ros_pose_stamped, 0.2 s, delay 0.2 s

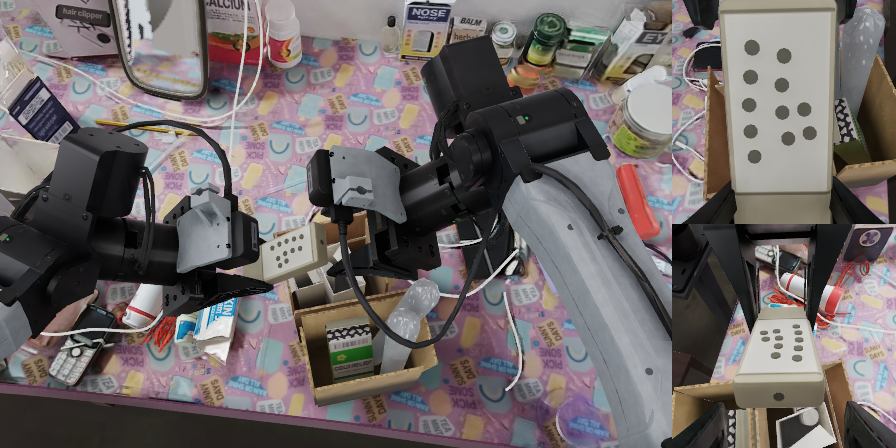R 285 -2 240, -20 72 -67, 97 25 -2, 60. L 264 77 194, 21 -79 -57, -97 -24 -2, 42. Camera 57 -34 811, 39 6 -92, 14 -99 0
right_pose: {position: {x: 0.2847, y: -0.0024, z: 0.2401}, orientation: {x: -0.564, y: -0.718, z: -0.244, w: 0.328}}
right_gripper: {position: 0.0597}
left_pose: {position: {x: 0.2636, y: 0.0766, z: 0.1936}, orientation: {x: 0.695, y: -0.549, z: 0.372, w: 0.277}}
left_gripper: {position: 0.0415}

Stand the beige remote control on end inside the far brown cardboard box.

right_pose: {position: {x: 0.2788, y: 0.0096, z: 0.2384}, orientation: {x: -0.562, y: -0.716, z: -0.257, w: 0.327}}
right_gripper: {position: 0.0587}
left_pose: {position: {x: 0.2628, y: 0.0758, z: 0.1957}, orientation: {x: 0.693, y: -0.549, z: 0.374, w: 0.281}}
left_gripper: {position: 0.0000}
